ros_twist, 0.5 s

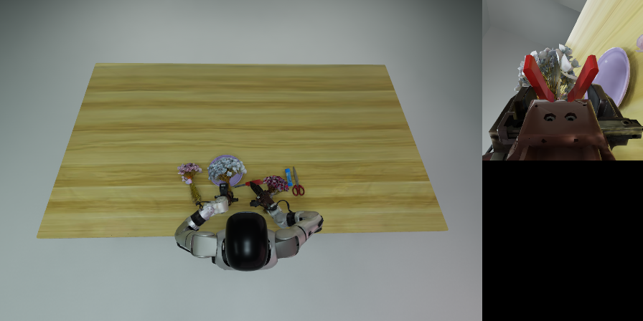R 285 -47 155, 80 60 -5, 17 -31 -94, 55. L 249 66 114, 53 -18 -83, -8 96 -25, 12. Camera -35 16 1167, 40 0 -92, 0 -100 0

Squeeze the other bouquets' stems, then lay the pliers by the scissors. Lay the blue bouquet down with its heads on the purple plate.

right_twist: {linear: {x: 0.000, y: 0.001, z: 0.001}, angular: {x: 0.00, y: 0.00, z: 0.00}}
right_gripper: {position: 0.051}
left_twist: {linear: {x: 0.001, y: 0.001, z: 0.000}, angular: {x: 0.00, y: 0.00, z: 0.00}}
left_gripper: {position: 0.000}
